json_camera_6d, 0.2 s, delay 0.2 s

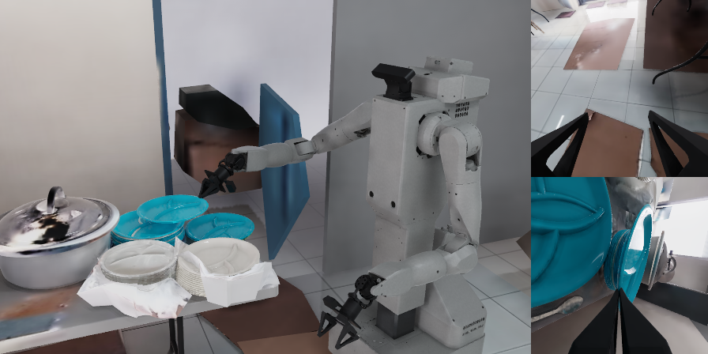R -250 75 2105, -59 68 -44, -32 -70 -64, 2. L 203 516 1724, -63 75 -23, -50 -16 85, 89. Base. Camera 922, 0 -94 -34
{"right": {"position": [-0.250, 0.075, 2.105], "rotation": [0.740, 0.233, -0.630, -0.323, -0.699, -0.638], "gripper": 0.002}, "left": {"position": [0.203, 0.516, 1.724], "rotation": [-0.602, -0.646, -0.469, -0.497, -0.156, 0.854], "gripper": 0.089}, "base": [0.000, 0.000, 0.000]}

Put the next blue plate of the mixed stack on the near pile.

{"right": {"position": [-0.196, 0.074, 2.115], "rotation": [0.739, 0.232, -0.633, -0.329, -0.696, -0.639], "gripper": 0.000}, "left": {"position": [0.203, 0.516, 1.724], "rotation": [-0.602, -0.646, -0.469, -0.497, -0.156, 0.854], "gripper": 0.089}, "base": [0.000, 0.000, -0.001]}
